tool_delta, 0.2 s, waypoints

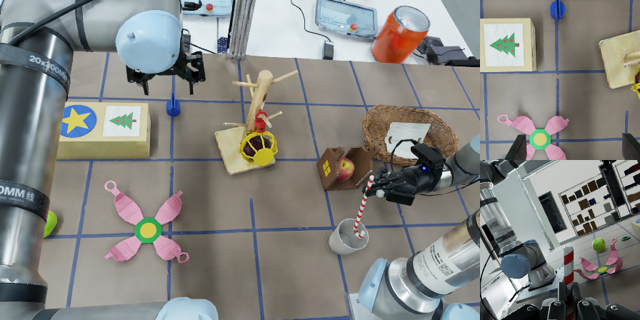R 422 715 359, -96 1 -27, -25 41 88, 9. L -71 568 489, 4 100 5, 99 -5 10, 88. Camera 954, 12 86 50, 99 -14 0

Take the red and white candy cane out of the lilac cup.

R500496495500493496492 L500500500
